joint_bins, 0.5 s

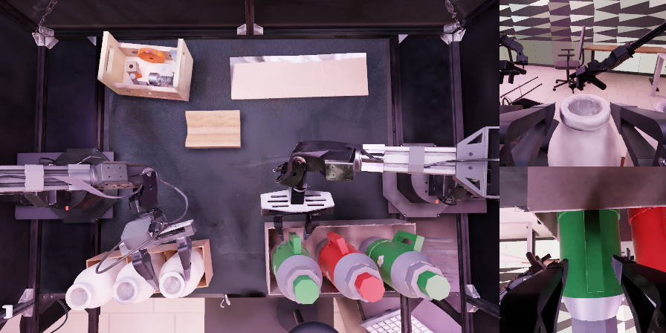R joints -5 9 18 51 77 64, -123 -98 164, -76 1 -65, 1 -100 -2, 43. L joints 2 -4 49 84 -81 -47, -201 164 228, -96 -26 0, -26 96 1, 57. Camera -13 -3 857, 7 0 -100, -2 -100 0

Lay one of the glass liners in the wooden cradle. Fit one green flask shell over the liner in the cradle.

131 129 131 130 123 126 187 123 131 128 124 131 131 253
